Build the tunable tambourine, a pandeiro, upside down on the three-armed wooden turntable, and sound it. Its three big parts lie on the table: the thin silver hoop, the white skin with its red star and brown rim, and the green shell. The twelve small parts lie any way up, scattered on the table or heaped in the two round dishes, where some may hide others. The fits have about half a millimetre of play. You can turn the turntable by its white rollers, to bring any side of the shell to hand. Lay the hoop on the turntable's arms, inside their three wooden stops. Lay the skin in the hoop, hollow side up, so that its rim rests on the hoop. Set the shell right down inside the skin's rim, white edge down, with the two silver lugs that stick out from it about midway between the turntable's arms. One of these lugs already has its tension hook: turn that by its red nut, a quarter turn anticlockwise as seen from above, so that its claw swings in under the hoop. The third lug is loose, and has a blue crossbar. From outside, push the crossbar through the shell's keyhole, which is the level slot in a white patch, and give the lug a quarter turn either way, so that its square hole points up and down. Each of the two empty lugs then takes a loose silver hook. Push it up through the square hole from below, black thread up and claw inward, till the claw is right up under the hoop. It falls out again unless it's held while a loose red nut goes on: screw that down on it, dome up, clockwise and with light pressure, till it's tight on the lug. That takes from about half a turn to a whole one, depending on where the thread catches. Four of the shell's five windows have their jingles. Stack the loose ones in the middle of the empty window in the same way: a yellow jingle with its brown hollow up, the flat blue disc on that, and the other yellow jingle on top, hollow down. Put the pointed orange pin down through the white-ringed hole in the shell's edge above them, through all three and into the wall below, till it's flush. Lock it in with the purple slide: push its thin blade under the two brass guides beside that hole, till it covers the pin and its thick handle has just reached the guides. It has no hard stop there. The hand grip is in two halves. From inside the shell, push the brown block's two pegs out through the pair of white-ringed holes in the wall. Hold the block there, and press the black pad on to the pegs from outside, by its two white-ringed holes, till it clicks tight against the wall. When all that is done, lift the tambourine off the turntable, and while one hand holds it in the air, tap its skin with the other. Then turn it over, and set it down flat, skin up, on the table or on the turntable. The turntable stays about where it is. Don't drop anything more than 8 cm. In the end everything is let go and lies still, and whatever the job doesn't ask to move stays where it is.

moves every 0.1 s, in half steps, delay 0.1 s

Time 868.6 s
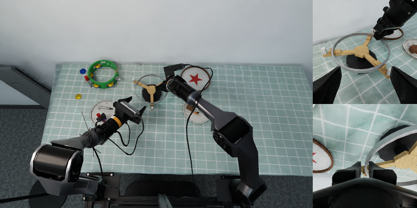C568 R511698359489587547402499478014 L475686330555537575581500441075

R495494503
R497494502
R497496502
R498496501
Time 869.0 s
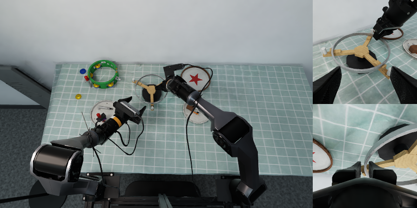C568 R511698359488587548402499478014 L475686330555537575581500441075

hold
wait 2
R503472501
R508446502
R536444512500500500512
